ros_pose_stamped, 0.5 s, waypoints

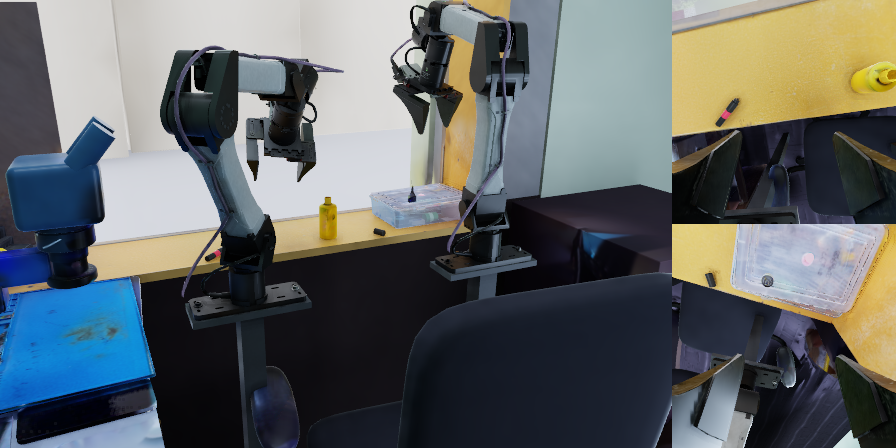R 271 -277 251, 31 5 -95, 32 -95 5, 87. L 232 121 178, 70 -4 -71, -17 -98 -11, 87. Camera -935 463 474, 88 -36 -32, -38 -93 -1
right_pose: {position: {x: 0.2708, y: -0.2768, z: 0.2505}, orientation: {x: 0.974, y: 0.163, z: 0.160, w: 0.000}}
right_gripper: {position: 0.0870}
left_pose: {position: {x: 0.2319, y: 0.1209, z: 0.1782}, orientation: {x: -0.921, y: 0.097, z: -0.378, w: 0.019}}
left_gripper: {position: 0.0870}

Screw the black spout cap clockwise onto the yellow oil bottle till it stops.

right_pose: {position: {x: 0.2686, y: -0.2693, z: 0.2316}, orientation: {x: 0.964, y: 0.232, z: 0.132, w: 0.002}}
left_pose: {position: {x: 0.2093, y: 0.0828, z: 0.1403}, orientation: {x: -0.870, y: 0.090, z: -0.485, w: -0.001}}
